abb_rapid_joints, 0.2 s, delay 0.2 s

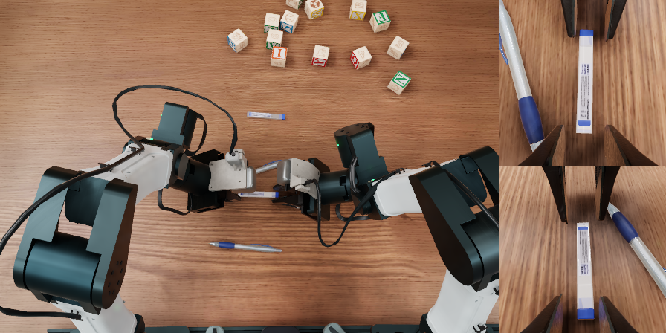R joints 22 112 37 18 -50 -48, 268 -9 13, 4 83 -55, 100 -7 -3, 25. L joints -15 106 49 -24 38 73, 274 76 17, -3 -63 -77, -100 0 3, 28. Camera 30 54 898, 32 -1 -95, -1 -100 0
T_ROB_R: MoveAbsJ [22.0,112.3,37.0,18.0,-50.3,-48.5], vmax, fine, tool0;
T_ROB_R: g_MoveTo 25.5;
T_ROB_L: MoveAbsJ [-15.1,106.1,48.6,-23.5,38.0,72.8], vmax, fine, tool0;
T_ROB_L: g_MoveTo 28.2;

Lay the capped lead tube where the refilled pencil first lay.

T_ROB_R: MoveAbsJ [15.0,104.5,38.4,-2.4,-54.3,-61.9], vmax, fine, tool0;
T_ROB_R: g_MoveTo 26.2;
T_ROB_L: MoveAbsJ [-17.5,107.3,49.8,-22.4,37.8,71.7], vmax, fine, tool0;
T_ROB_L: g_MoveTo 29.5;
